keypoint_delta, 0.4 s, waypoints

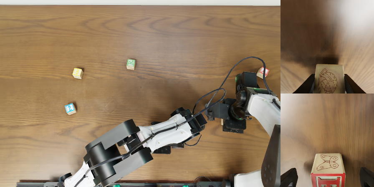R 317 895 208, 0 100 -1, 12 1 99, 69. L 32 892 131, -41 91 1, 1 2 -100, 29. Camera 920, 0 95 33, 100 0 0

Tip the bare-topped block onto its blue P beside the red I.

R502500500499500494499501503 L498507504502498503501501482
